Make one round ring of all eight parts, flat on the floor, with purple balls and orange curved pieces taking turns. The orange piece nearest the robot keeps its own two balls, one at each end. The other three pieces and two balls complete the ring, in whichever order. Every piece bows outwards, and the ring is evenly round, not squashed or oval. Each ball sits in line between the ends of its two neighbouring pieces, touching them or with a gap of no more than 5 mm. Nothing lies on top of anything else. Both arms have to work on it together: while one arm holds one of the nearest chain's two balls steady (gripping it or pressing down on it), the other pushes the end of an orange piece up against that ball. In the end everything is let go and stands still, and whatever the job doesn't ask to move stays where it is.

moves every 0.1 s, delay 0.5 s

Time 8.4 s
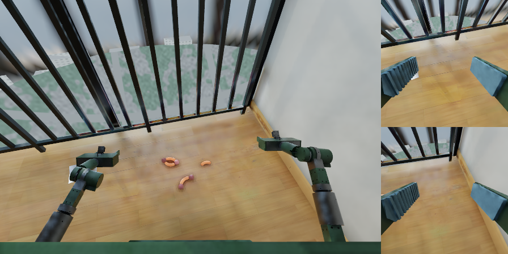C551 R599685391498569572600500502086e607649256 L397699379497569572600502502086e396650243 E500550

B516509495
B517509495
B517509495
B517509494
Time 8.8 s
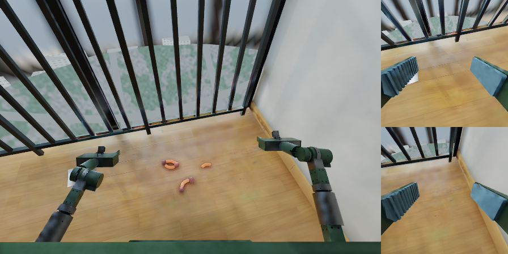C551 R601692387498569572600500503086e610656253 L400706374496569572600502503086e400657238 E500550

B517510495
B517510495
B517510495
B517509495
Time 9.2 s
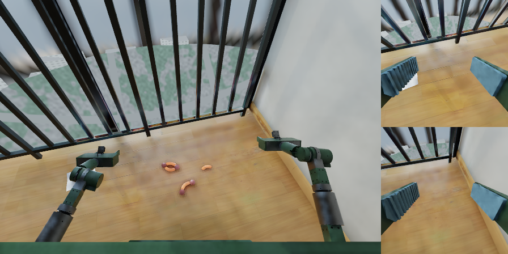C551 R595691389498569572600500503086e604655254 L394705376497569572600502502086e393656240 E500550

B517509495
B517509495
B517509494
B517510495
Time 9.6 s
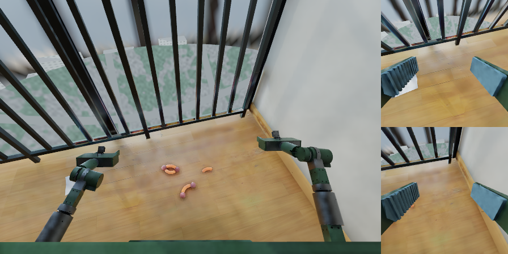C551 R603692384498569572600500502086e611656249 L401706372497569572600502502086e400657236 E500550

B516510495
B516510495
B516509495
B517509495
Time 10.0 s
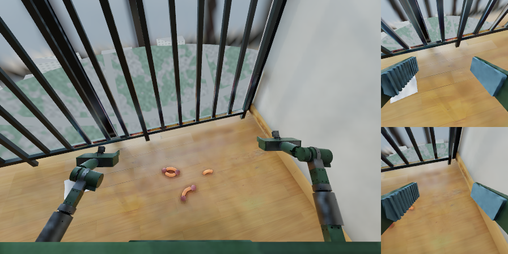C551 R599690385498569572600500502086e606653250 L397703373497569572600502502086e396655237 E500550

B517509495
B513507496
B508505497
hold
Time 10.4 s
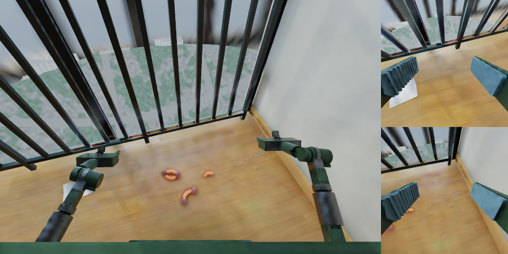C551 R596690385499569572600500502086e603654250 L394704375497569572600502501086e392655239 E500550

hold
hold
hold
R497502501500499499500e499500501
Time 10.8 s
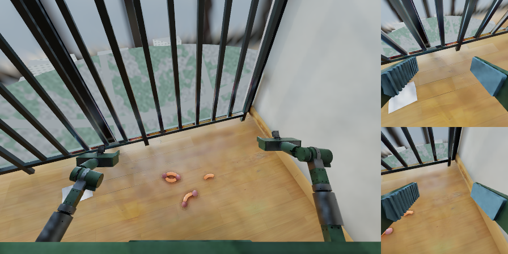C551 R599688386499569572600500501086e605652251 L397702377498569572600502501086e394653240 E500550

R489508502499496498500e497500503
R477517503498491496500e494500507
R466525504497487494500e491499510
R457531504497484492500e489499513
R449536503497481490500e487498514
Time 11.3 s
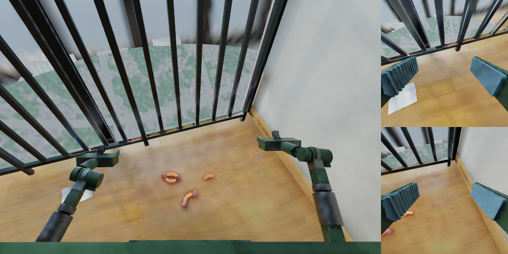C551 R599688386499569572600500502086e605652251 L397702376498569572600502501086e395653240 E500550

R444539501497478488500e484498516
R441540498498476487500e483497518
R440543494498474486500e483496518
R443543491499472484500e482495519
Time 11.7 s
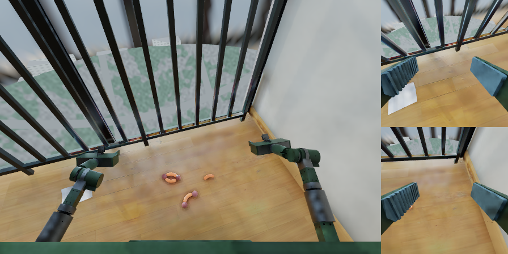C551 R585700387493573568597490521086e602651254 L397702376498569572600502501086e395653240 E500550

R447543488500472483500e482494519
R452542486501472483500e482493519
R459538485501472483500e482493519
R468536485501473483500e483492519
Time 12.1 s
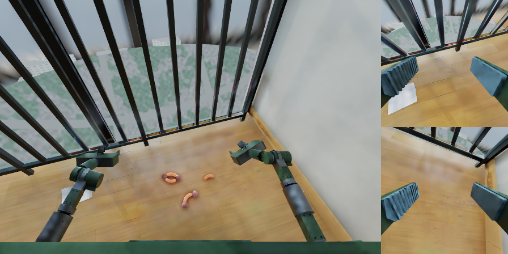C551 R561718386484578560579473555086e595650262 L397702376498569572600502501086e395653240 E500550

R477532486502475483500e484492517
R484527489502476484500e485492516
R490523491502479485500e487492514
R494518494502483487500e489493512
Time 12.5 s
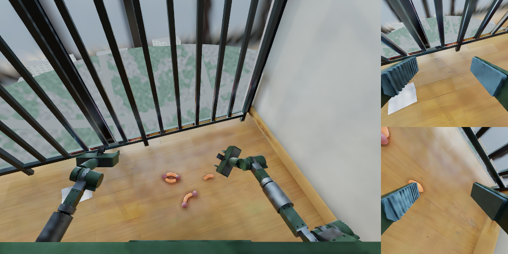C551 R540737380481583553539457582086e588648270 L397702376498569572600502501086e395653240 E500550

R497514495502485490500e491494509
R499509497502489493500e494496506
R501505499501495496500e496498504
Re498499502
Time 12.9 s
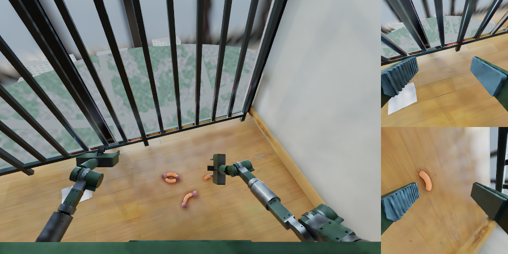C551 R533749375483586548497451587086e582645276 L397702376498569572600502501086e395653240 E500550

hold
hold
hold
hold
